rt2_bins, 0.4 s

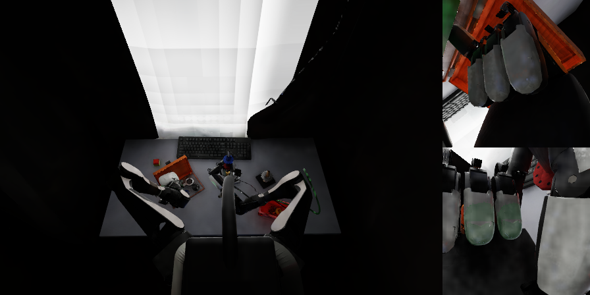R 413 -7 159, 91 -34 -24, -35 -94 -1, 21, tips 38 93 75, 40 49 83, 18 74 8, 34 71 -5, 48 69 -18. L 315 273 18, 25 -32 -91, 78 62 0, 17, tips 30 -90 87, 32 -50 93, 16 -73 20, 28 -76 2, 48 -71 -4. Camera -169 15 1170, 55 1 -83, 2 -100 0

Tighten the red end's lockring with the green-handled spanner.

0 128 128 128 128 128 128 245 128 128 128 128 128 128 128 128 128 128 128 128 128 128 128 128 128 128 128 128 128 234 128 128 128 128 128 128 128 128 128 128 128 128 128 128 128
